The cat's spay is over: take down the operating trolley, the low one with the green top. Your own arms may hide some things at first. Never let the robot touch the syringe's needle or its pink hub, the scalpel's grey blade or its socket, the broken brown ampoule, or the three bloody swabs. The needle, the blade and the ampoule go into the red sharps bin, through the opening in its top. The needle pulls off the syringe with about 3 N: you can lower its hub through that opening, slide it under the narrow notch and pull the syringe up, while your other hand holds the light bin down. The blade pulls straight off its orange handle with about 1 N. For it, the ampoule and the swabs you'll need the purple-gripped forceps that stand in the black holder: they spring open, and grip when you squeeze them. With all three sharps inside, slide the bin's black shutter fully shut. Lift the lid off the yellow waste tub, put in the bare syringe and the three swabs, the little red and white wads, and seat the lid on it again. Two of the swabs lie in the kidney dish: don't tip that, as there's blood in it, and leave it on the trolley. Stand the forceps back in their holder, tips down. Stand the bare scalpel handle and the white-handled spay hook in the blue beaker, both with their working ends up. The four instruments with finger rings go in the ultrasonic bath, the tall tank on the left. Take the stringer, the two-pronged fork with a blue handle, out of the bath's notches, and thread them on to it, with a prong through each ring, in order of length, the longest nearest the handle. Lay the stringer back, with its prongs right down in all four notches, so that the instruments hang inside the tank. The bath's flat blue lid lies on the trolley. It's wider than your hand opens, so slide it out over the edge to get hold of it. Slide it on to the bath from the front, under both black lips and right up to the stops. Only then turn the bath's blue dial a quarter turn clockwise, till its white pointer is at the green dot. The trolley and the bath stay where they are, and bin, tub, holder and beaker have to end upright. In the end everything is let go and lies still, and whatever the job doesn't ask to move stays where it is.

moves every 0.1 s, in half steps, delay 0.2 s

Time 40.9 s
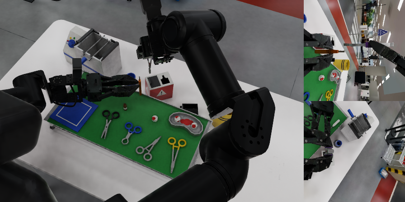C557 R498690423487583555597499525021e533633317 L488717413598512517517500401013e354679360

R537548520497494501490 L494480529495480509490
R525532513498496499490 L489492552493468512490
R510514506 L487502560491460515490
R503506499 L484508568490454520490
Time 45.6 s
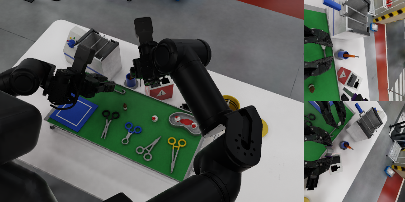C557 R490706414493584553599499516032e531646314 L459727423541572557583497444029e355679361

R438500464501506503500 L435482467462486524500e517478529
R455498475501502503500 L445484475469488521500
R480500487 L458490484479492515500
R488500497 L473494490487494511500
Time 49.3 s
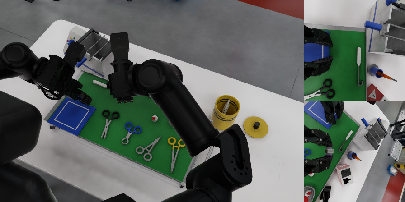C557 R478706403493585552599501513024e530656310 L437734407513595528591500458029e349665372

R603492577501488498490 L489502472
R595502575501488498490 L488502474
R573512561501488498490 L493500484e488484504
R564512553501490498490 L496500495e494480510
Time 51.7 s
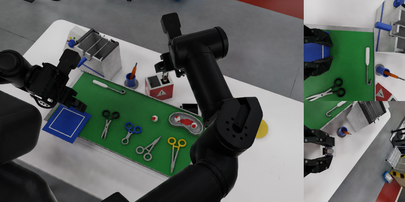C557 R510714428484584551595500530024e529640319 L434734401513595528590500457029e344661371

R498504499500500500507
R498504499500500500505
hold
hold
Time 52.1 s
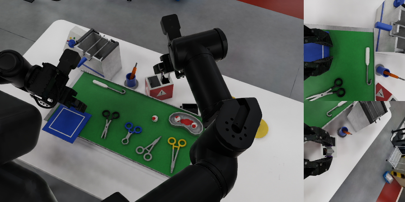C557 R510715428484584551595500530033e529640319 L434734401513595528590500457029e344661371

hold
hold
hold
hold
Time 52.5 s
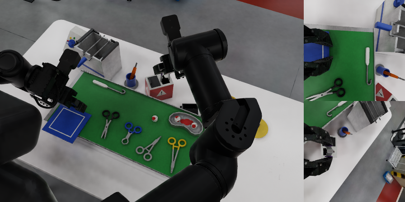C557 R510715428484585551595500530033e529640319 L434734401513595528590500457029e344661372

R500480500 L504480505
R500460500 L505462510
R499452486500510500500 L507442511500506500494
R497456470500518500500 L506434506499512502494
R486482435502534501500 L517450515500528507495e525454536
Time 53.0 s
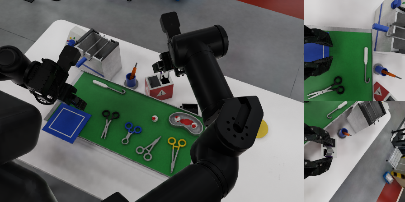C557 R509711427485585551596500529033e530640318 L435730401513595527590500457029e345659373

R482502411502548501500 L526470523499540509500e546452544
R477516392498554503500e507612420 L531486533500552512500
R484512415498540503500e503582438 L519492526500532507500
R483512405498544503500e498582431 L523494528499532509500
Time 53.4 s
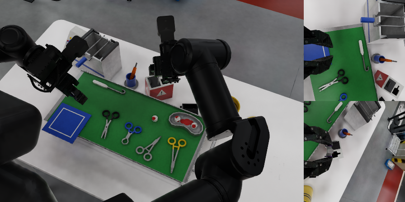C557 R507707417497584554600499507033e533648311 L439722402514597521577503436024e351653379

R482512414499542502500 L531496526496552514500
R475516422498536503500 L542490535498560515500e608452534
R482510445499526502500 L540490538498558515500e609456522
R488508462499516502500 L537488539498558515500
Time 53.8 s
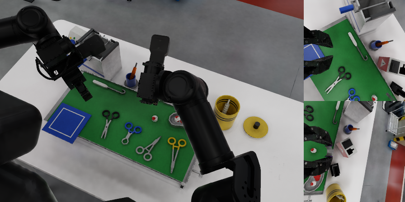C557 R504709400513585552597500475033e533663299 L444722406513598514551505414024e365647385

R494504482500508500500e516488489 L542486531496558514500
R499502494e524474496 L539486536497570517500e568376511
L544484539497582520500e580364504
L542480549499594525500e589368493
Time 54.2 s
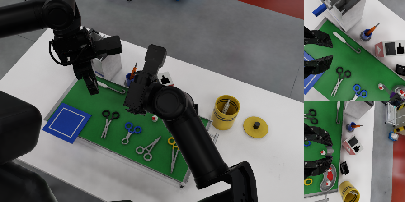C557 R502710394518585550594501465033e533666294 L452722411510599507521505402024e381637388

L529480553499596528500e586392487
Re516478500 L515482552499592532500e577420482
Re519474500 L499484544501570529500e559450484
R504500500 L491490534504544521500e535476489
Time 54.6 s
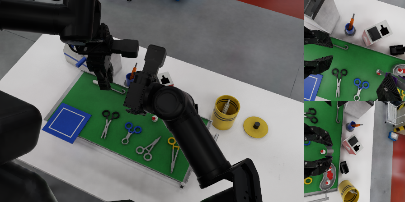C557 R502710394518585550594500465033e534664294 L462721415508600501480503402024e392624388

L495496520502516508500
L499500506
L502498504
L502498504
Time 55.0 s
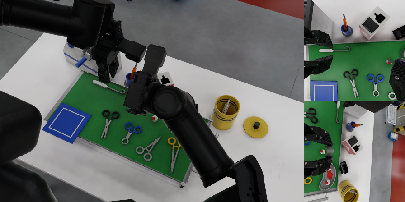C557 R502710394519585550594500465033e536662294 L462719420497600501455499411024e398618386

L502498504
hold
hold
hold
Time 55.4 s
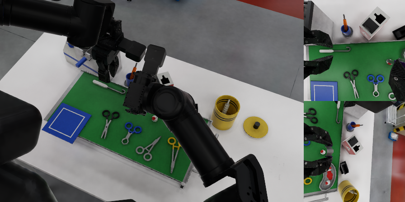C557 R502710394519585550594500465033e536662294 L462719420497600501455499411024e399618386

R500516493 L499524502
R499532486499498502500 L499550502503500499500
R498544480 L497564498
R500542481 L495562497
R495536485 L496550500
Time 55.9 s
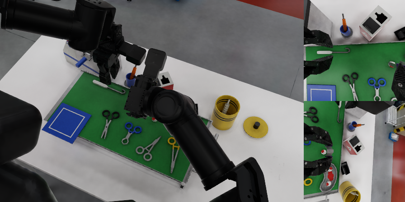C557 R502714393518585550594501466033e536662292 L462725421497600503455501411024e399622386

R494530487e506496490 L496540500e498540499
R495518492500500500467e509490496 L498522499500498500475e496530500
R502506497500500500467 L500512493497496501475
R502500501500500500472 L499502497498498499483
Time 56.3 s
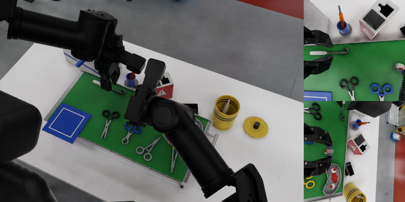C557 R501720390517585549594501466030e537663290 L462733421497600503454501411020e400628386

R500500500500500500472
R500500500500500500472
hold
hold
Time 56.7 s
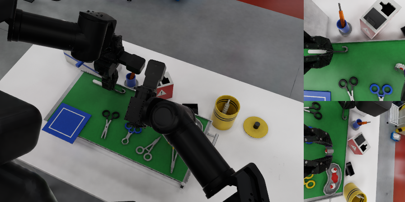C557 R502720390517585550594501466028e538662290 L461734421497600502456501410004e400629386

R500478500 L501478498
R500458500 L501456498
R507438504 L506440509504494490497
R514436504 L509440512504488482497
R550452510501502498490 L511452516505480473497
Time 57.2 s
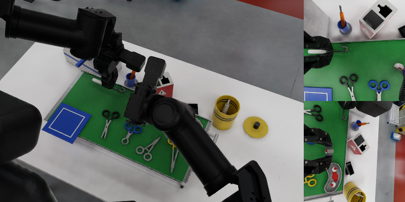C557 R501716389517586549594501466028e538661290 L462729420498600502456501410004e398627386

R583470513e532452487 L516464517506476466497
R618486514501508498490e536450475 L517474515506470459497e409544510
R634490512502508497490 L519478514508466453497e403564501
R638494512499508497490 L522482511507464450496
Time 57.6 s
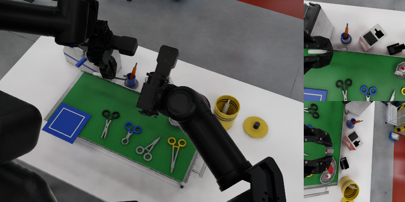C557 R512708391517585549594502465028e543654290 L464720424518598509472514405004e385626389

R639492515499508497490 L522482514507466450497
R636490515501508498490 L521486515508466449496
R631492512501508498490 L518490516508464449496
R613492511501508498490 L516496512505464449497
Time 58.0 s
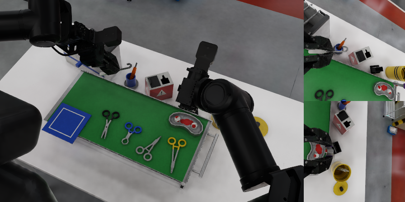C557 R537708394519585549592501462028e547647286 L469716429547585525504526403004e367640387

R595492509500506500490 L517498515507464450496
R564492506 L514506516506464452496
R544494506 L513510513506466452496
R514498504e495506509 L511514516508466453496
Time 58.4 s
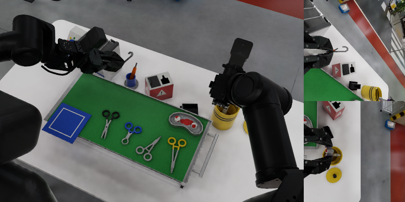C557 R558707396522585548591501458028e548643287 L474713434565560545539524411004e354654380

R503500502e495508504 L511518516506464452496
R496502502 L513520510506468456496e523582444
L508520510504472463496e533574445
L504516509502480473496
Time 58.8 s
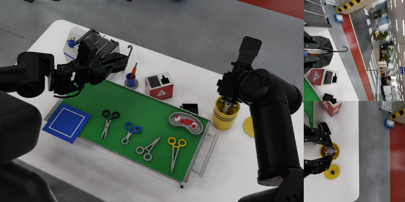C557 R562706397522585548591500458028e548642288 L477712438568532566566511426004e353669370

L502512508500486484496
L500504507500492493496
hold
L498498503
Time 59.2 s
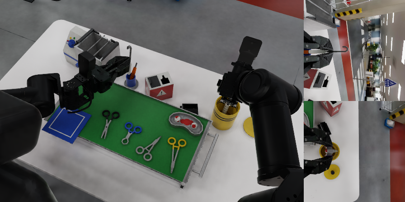C557 R562706397522585548591501458028e548642288 L479715440564520575576500435004e358679363

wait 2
R499522502500502500490 L499514502
R499546502 L497528501503500499496
R497568498 L499540497
R498574496498500499490 L499546494
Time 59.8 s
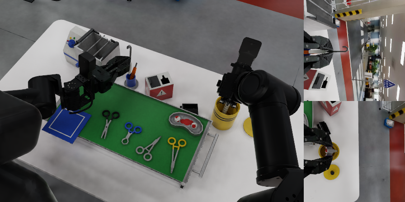C557 R562708397522585548590501457028e548643288 L478716441563519575577500436004e360680362

R498562496 L499542494
R495548497 L498542496
R498524499500502500514 L501534498
R498510499500500500506 L503528499
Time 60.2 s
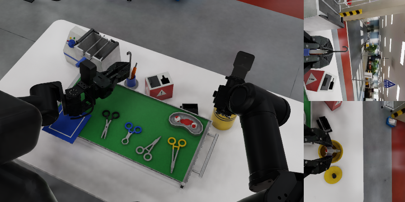C557 R562721397523585548590500457028e546648288 L478723440563518575577500436004e362682360

L503522499
L501522498
L502514497500502500522
L502508497500502500522
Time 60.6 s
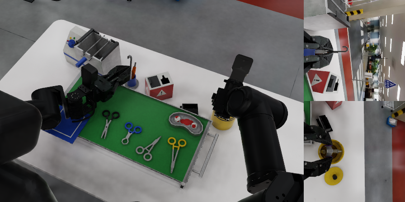C557 R562723397523585548590500457036e546649288 L478728441563518575577500436004e365684359

L501502498500502500519
L502502497500500500508
hold
hold
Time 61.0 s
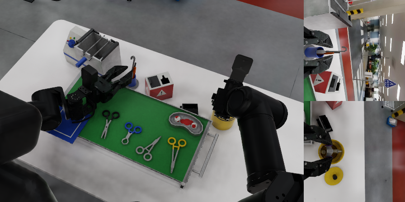C557 R562723397523585548590500457036e546649288 L478730441563518575576500435024e365684358

hold
hold
R502476501 L484492483
R500454500 L472484466
R502426501 L473480453495508509475
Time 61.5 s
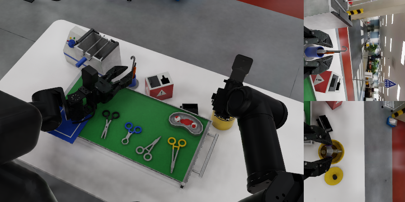C557 R562723397523585548590500457036e546648288 L478729440563518575577500436025e364684358

R503414502 L483478447491514515475
R483430497 L501470461488520519482
R462456489501496498500 L519474469485524521500
R425492473500492500500 L531472479481528528500
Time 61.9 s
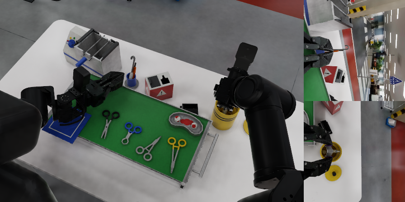C557 R561710396523585547590500457036e547645287 L473727431566527570572502431001e354679361

R405512460499490502500 L539472482479534534500
R403520459499488502500 L545462488481536535500
R420516465500492500500e496528472 L544464489480536537500
R445512475500494500500e494524482 L543468491480532532500
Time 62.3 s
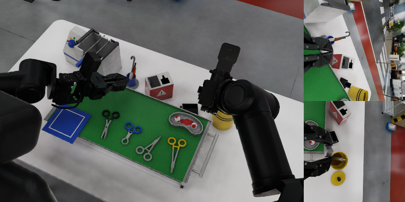C557 R546707391520585549592500462036e548646282 L479726424570553548554504416000e354668371

R458510484 L536472499483526527500
R480504495 L523482500490516520500e563464527
R492502498 L515486502494510513500e545476514
L506494501496506507500
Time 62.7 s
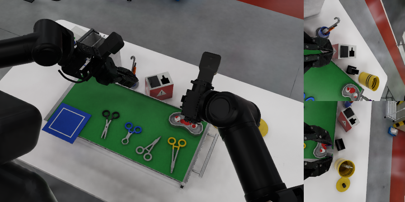C557 R536709387519585549594500465036e548649279 L486722421564573524534501406000e368657381

L503494507
hold
hold
hold
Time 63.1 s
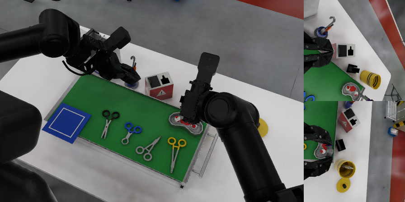C557 R535709386518585549594500465036e548649278 L487721421561577520531500405000e373655383

hold
R499518494 L510514504
R496534488498500503500 L518528509
R494544482 L525534508
R498542485 L524534510
R498536485 L525522508
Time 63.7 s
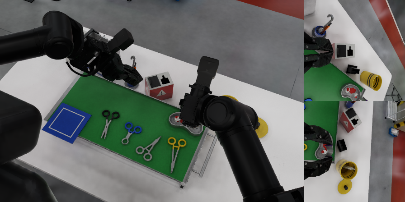C557 R535713385517585549594501465036e548651277 L490724422561577520531500405000e376655383

R496530488 L524510507
R498518492498498499464 L527500510
R499510494498498499464 L526498511
R499504497500500500472 L526498511
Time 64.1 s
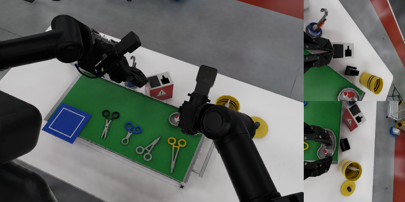C557 R534719383517585549594501465032e547652275 L495728424561577519531500405000e382656382

R499502497500500500473 L527498510
R499502497500500500473 L527498510
R499502497500500500473 L527498510
L524498510
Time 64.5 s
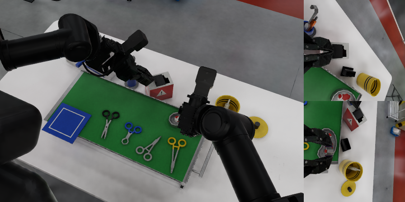C557 R534720383518585549594501465027e547652275 L500728425561577519531500405000e388655382

L523498509
L513498506
L505498503
hold
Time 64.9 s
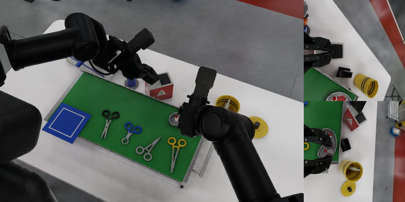C557 R534720383518585549594501465027e547652275 L504728427561577519531500405000e393654381

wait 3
R500482500 L487480494
R500464500 L471460489
R506442509 L446446493502494497538
R515432514 L430442495504490493538
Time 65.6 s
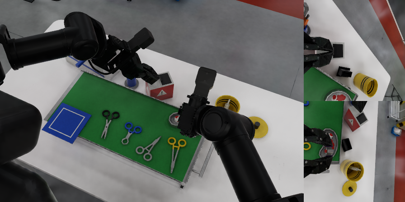C557 R534719382517586548594501465027e547652275 L503726426561577519531500405000e391654381

R543446529503504499490 L400458499506480490531
R569462540503506499490 L380470504510472487513
R590474553503510499490 L370482505510468487500
R597478557504510498490 L374484503509468485500
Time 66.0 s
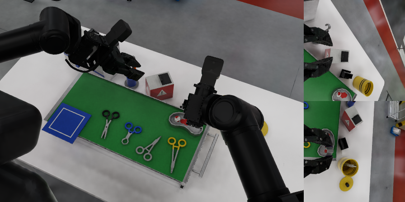C557 R539710384517586547594501465027e548648277 L486715427562572530542502409035e371656382

R585482552503508499490 L372492502509468485500e368522436
R568484542502508501490 L368502501509468485500e375510428
R546486533 L370508502509468485500
R532488524 L369516504508466486500
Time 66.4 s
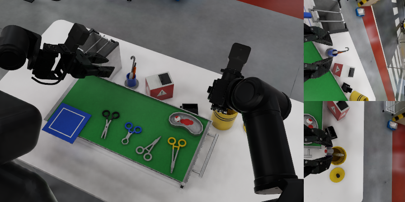C557 R557708393521586547591500459027e548645285 L460711430560562551563503422036e344660372

R514490516 L388520499506472490500
R504490509 L403520497504476493500
R498492508 L431514498503484495500
R498494508 L453512497502490497500
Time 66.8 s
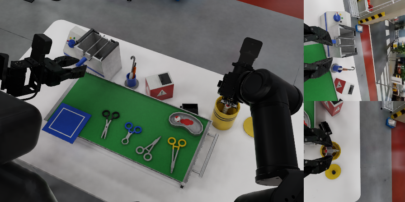C557 R562707396521586547591501458027e547644289 L437712432552552567579501438036e325656360

R498492508 L479506496
R499492506 L492504498
R500494504
R499496502
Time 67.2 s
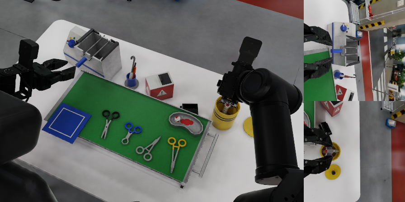C557 R562707396521586547591501458027e547644289 L429714432549550571582500443036e320653356

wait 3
R501522503499502497490 L510512518
R500544504 L522524537
R494570499 L527530545
R496580495 L527528545
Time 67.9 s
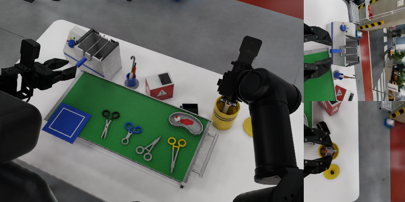C557 R563708397523585548590500457027e547644289 L430715434549550571582500443036e322655357

R499568494 L520524536
R497554493 L517520527
R499528497500500500514 L509512515500500500463
R499516494500500500506 L504506505500500500463
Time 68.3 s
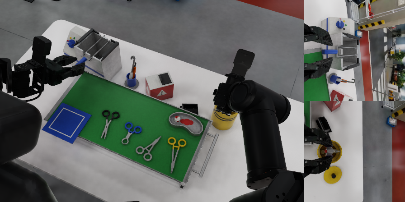C557 R562720398523585547590500457027e545649289 L435720442549550572582500443036e328662359

R499506497 L502502501500500500472
R500506496 L500502500499500502486
R502504497 L500502500499500502486
R502504497 L500502500500500500486
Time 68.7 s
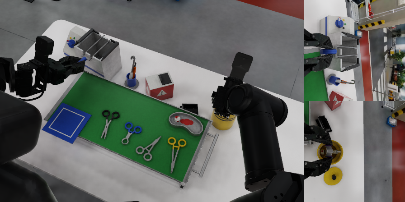C557 R562722398523585547590500457035e545650289 L436721443549550572582500443014e330663359

R502502497
hold
hold
hold
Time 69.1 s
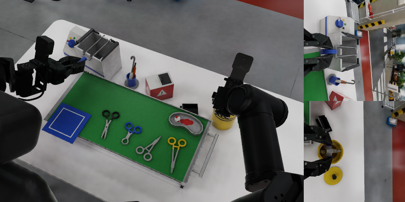C557 R562723397523585547590500457035e545650289 L436721443549550572582500443014e330663360

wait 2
R500478500 L500482500
R500454500 L500462500
R502422504 L497442493503508499490
R504406505 L493434489504514498490
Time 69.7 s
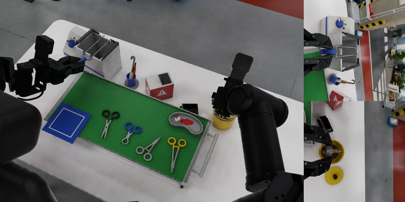C557 R561721396522586547590500457035e545649289 L435720443549551571583500444014e329662360

R481426505501490498500 L477440465505534496490
R457454502501480498500 L465444443506554494490
R413486496500464500500 L447454437507560497490
R388502492502454501500 L445458436505562496490
